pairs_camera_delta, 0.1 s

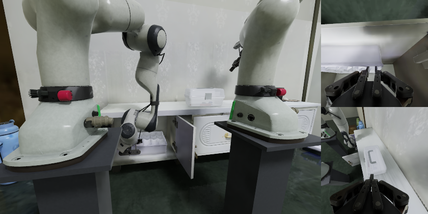R 504 -265 911, -61 76 22, 12 -19 97, 0. L -197 256 902, -15 43 89, -99 1 -17, 21. Camera 498, 0 -98 -19

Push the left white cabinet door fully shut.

R: position x=+0 y=+0 z=+0 grip=-1 | L: position x=+3 y=-16 z=-10 rotation rx=-0.4 ry=-0.5 rz=-0.4 grip=+7
